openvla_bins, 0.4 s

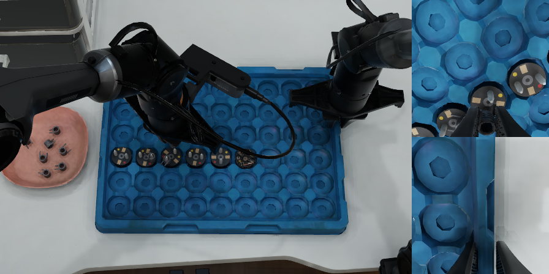R 203 -30 1041, 0 40 92, 100 1 0, 12. L -50 -1 990, 0 39 92, 84 50 -21, 10. Camera 970, 0 -40 -91

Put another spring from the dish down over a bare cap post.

128 128 128 128 128 128 0 131 133 135 127 127 130 13
